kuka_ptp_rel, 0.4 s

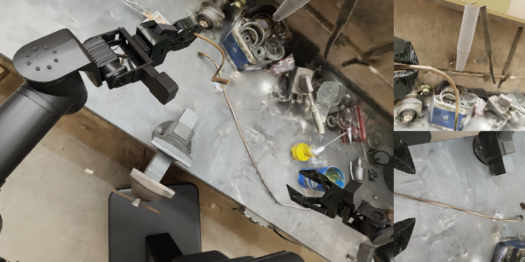R joints 101 -39 -101 -155 -74 39 28, 230 -346 209, 46 34 -82, 59 -81 0, 69. L joints 74 130 74 -86 19 -21 -12, 627 41 384, 51 -83 -25, -33 7 -94, 7. Camera 311 219 905, 12 -31 -94, -4 -95 30

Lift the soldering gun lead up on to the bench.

R: GRIP(70.0)
L: PTP_REL {A1 -2.02, A2 11.75, A3 0.36, A4 1.12, A5 3.78, A6 2.90, A7 -6.88}
L: GRIP(0.0)
